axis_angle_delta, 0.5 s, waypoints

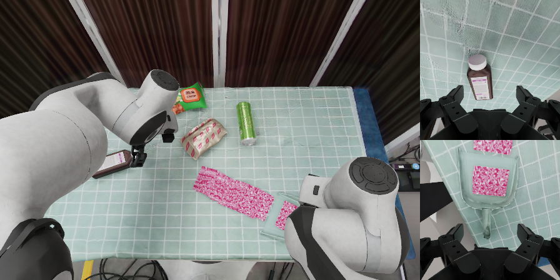R 352 -299 127, -4 -10 -99, 97 -24 -2, 85. L 486 272 109, -23 46 -86, -92 -39 3, 85. Camera 205 -50 869, 41 10 -90, 13 -99 -5

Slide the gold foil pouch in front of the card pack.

right position: -0.1 -0.2 0.8; rotation: 0.83 -0.49 -0.28 1.5; gripper: 8.5
left position: 1.1 2.9 -2.1; rotation: 0.93 0.12 0.35 7.2; gripper: 8.5
